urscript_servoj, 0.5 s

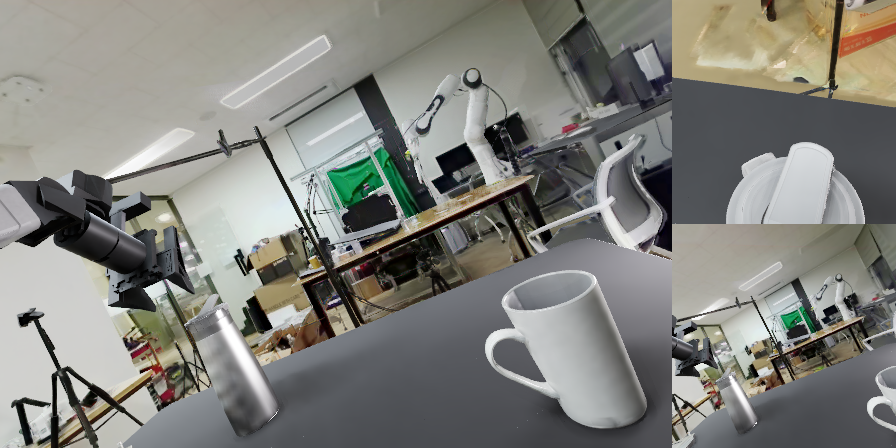R joints 16 122 138 -48 -3 0, 541 161 290, 80 29 -53, 32 -95 -3, 74. Camera 105 -343 274, 94 35 0, 32 -84 -45
servoj([0.2738, 2.1368, 2.4042, -0.8306, -0.0580, 0.0003])
rq_move(0)

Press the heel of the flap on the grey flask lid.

servoj([0.2746, 2.0529, 2.3809, -0.9497, -0.0570, 0.0000])
